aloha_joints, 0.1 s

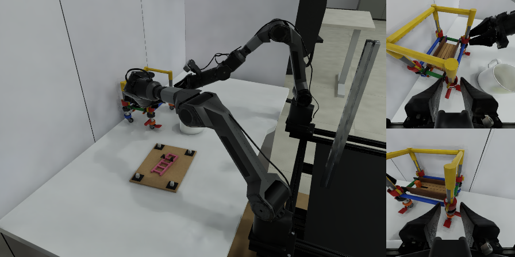R joints 18 110 -58 3 -23 -3, 497 -168 105, 88 24 -42, 26 -97 0, 42. L joints -17 134 -122 -43 58 70, 514 20 118, 25 -69 -68, -94 -34 0, 39. Camera -31 842 643, 34 -77 -55, -91 -41 0
[-0.300, 2.333, -2.137, -0.755, 1.008, 1.213, 0.39, 0.308, 1.919, -1.013, 0.054, -0.394, -0.050, 0.42]

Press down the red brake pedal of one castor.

[-0.289, 2.292, -2.086, -0.759, 1.003, 1.231, 0.38, 0.309, 1.890, -0.980, 0.055, -0.409, -0.050, 0.42]
